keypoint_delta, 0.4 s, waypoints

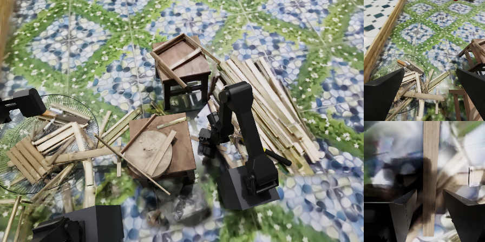R 155 992 299, -13 99 5, 35 0 94, 44. L -436 439 249, -20 65 73, 97 1 25, 86. Camera 1007, 0 92 40, 100 0 0

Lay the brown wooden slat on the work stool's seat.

R500501499516500542484500460 L500500500465498491535499509
